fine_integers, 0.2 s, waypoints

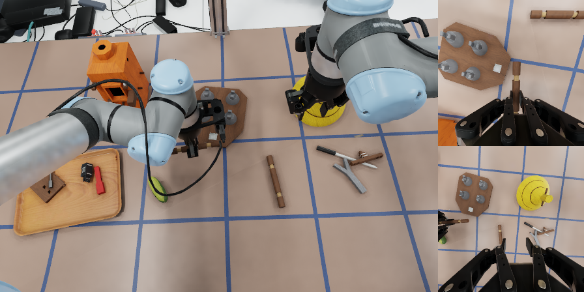R 500 -210 237, 4 -3 -100, 9 -100 3, 50. L 504 82 75, 0 0 -100, -99 -14 0, 18. Camera 166 -19 798, 42 4 -91, -3 -100 -5
50027,-20962,23720,31050,1427,581,5025,50442,8196,7544,23717,-20579,-50,1766

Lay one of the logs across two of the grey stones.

49169,-20338,22140,31171,1428,581,5019,52273,8439,7835,23574,-20744,-46,3
